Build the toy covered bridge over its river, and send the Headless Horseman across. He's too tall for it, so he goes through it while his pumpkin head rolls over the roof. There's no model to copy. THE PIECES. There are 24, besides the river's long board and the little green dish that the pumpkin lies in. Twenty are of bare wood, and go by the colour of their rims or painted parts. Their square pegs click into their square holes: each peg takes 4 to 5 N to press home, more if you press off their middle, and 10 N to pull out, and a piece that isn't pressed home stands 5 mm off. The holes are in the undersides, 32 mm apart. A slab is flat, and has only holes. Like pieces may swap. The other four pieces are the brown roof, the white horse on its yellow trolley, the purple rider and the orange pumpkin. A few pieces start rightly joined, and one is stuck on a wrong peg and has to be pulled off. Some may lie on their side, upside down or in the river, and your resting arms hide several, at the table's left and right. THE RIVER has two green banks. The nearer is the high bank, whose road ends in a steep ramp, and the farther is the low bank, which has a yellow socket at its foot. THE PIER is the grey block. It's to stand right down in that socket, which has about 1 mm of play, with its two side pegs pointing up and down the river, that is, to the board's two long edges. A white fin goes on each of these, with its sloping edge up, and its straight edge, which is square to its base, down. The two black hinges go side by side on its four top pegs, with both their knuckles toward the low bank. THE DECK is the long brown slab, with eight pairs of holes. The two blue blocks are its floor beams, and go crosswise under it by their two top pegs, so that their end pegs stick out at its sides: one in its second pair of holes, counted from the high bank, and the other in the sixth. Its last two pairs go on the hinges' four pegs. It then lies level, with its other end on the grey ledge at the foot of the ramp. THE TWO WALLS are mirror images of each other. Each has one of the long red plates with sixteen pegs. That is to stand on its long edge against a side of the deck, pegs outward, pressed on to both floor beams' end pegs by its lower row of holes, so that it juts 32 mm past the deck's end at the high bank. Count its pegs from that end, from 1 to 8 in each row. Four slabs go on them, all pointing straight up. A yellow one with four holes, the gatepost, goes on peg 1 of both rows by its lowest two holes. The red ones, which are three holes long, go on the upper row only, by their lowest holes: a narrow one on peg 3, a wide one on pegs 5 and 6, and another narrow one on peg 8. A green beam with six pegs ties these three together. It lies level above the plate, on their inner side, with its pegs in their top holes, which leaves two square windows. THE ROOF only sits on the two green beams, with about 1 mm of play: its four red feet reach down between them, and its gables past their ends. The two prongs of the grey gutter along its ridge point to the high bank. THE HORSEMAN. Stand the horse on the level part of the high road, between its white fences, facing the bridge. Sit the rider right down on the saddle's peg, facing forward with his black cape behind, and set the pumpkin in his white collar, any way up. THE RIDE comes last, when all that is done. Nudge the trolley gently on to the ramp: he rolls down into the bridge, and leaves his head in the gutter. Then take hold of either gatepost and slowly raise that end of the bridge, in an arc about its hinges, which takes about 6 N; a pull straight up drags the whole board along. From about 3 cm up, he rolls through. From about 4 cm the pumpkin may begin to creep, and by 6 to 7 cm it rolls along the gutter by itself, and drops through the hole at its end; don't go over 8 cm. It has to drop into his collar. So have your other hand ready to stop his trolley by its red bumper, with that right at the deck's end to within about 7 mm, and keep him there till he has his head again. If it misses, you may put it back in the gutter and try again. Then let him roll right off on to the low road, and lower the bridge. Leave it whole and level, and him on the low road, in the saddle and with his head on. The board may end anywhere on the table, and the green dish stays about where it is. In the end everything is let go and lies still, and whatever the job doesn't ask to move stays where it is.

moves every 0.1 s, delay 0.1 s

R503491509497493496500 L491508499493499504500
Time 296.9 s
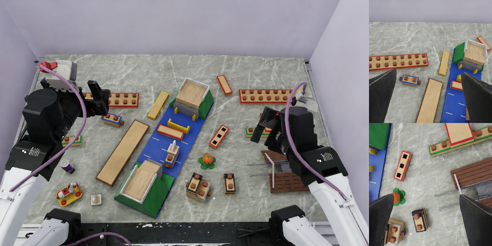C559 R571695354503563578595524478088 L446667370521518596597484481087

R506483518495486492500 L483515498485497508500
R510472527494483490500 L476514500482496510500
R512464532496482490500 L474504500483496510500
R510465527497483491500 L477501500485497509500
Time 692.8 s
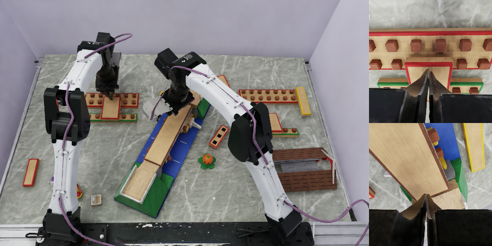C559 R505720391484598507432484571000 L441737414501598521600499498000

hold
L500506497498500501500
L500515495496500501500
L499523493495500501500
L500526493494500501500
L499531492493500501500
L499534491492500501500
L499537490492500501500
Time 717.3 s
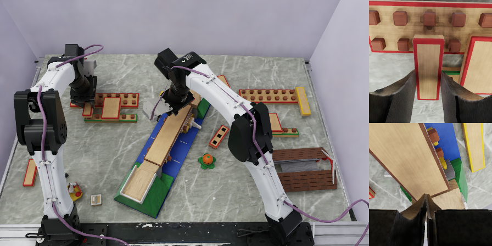C559 R505720391484598507432484571000 L421738405501596528600499502031

L501507498
L501507498
L500506498
L501506498
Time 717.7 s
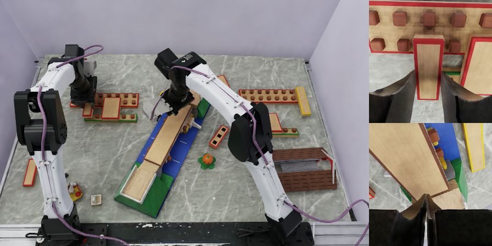C559 R505720391484598507432484571000 L421739405501596528600499502031

L501506498
L501505498
L501504499
L500504499
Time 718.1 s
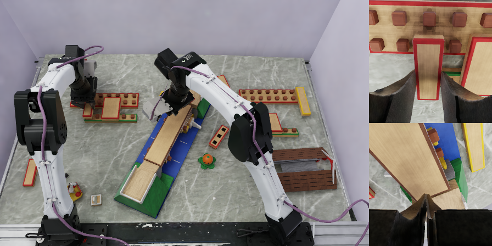C559 R505721391484598507432484571000 L421739405501596528600499502031

L500504499
L500504499
L500504499
L500504499
L500504499
L500504499
L500504499
L502502496498501500490
L504501494
L504502492496501500490
L503502489495501500490
L503503487494500499490
L503504485493500499490
L504504483492501499490
L504505481491501499490
L503504486494500499490
L502503490496500500490
L500503493497500500490
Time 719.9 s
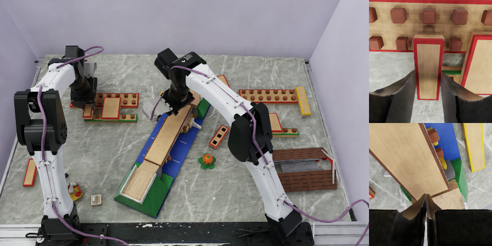C559 R505720391484598507432484571000 L421740404501596527600499502031

L499502496498500500490
L498499501500500500490
L498499502501500501490
L499499502
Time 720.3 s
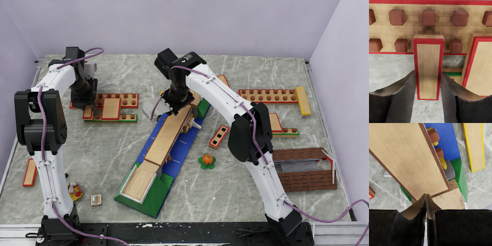C559 R505720391484598507432484571000 L421740403501596526600499502031

L500499502
L499497502
L498497502
L498497502
L499497502
L499497502
L499497502
L498497502
L499497502
L499497502
L499497502
L499498502
L499498501
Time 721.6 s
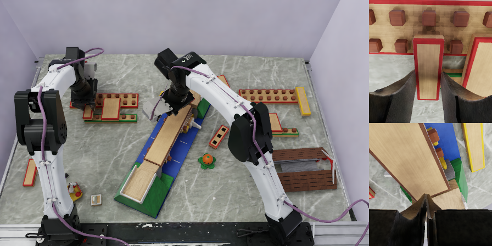C559 R505720391484598507432484571000 L421740404500596527600499502031

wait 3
L502506496498500500490
L503515492496500499490
L503521490494500499490
L503525490494500499490
L503530488492500499490
L504533487492500499490
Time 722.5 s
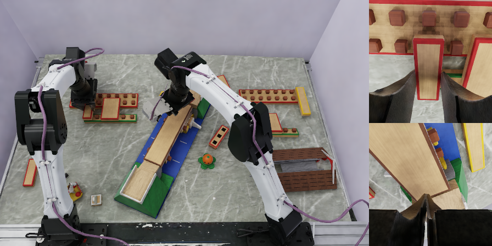C559 R505721391484598507432484571000 L421741404500596526600500502031

L504537485491500499490
L504540484490500499490
L504543482489501499490
L504545481488501499490
L504544480488500499490
